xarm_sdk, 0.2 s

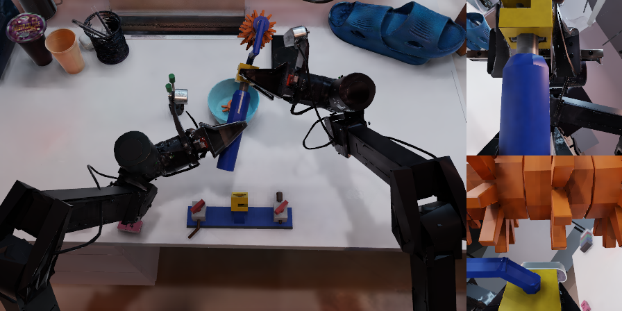R 481 15 251, 9 97 23, 53 15 -84, 34. L 404 25 205, 44 -89 13, -52 -14 84, 31. Camera 17 -3 843, 46 5 -89, 5 -100 -3
right.set_servo_cartesian([481.0, 15.4, 251.4, -74.9, -29.9, -12.8])
right.set_gripper_position(329)
left.set_servo_cartesian([404.4, 25.2, 205.0, 81.5, -31.4, 30.6])
left.set_gripper_position(300)

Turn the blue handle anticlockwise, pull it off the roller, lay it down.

right.set_servo_cartesian([481.0, 15.4, 251.1, -75.0, -29.9, -12.7])
right.set_gripper_position(223)
left.set_servo_cartesian([392.8, 28.6, 198.5, 81.4, -31.6, 30.5])
left.set_gripper_position(202)
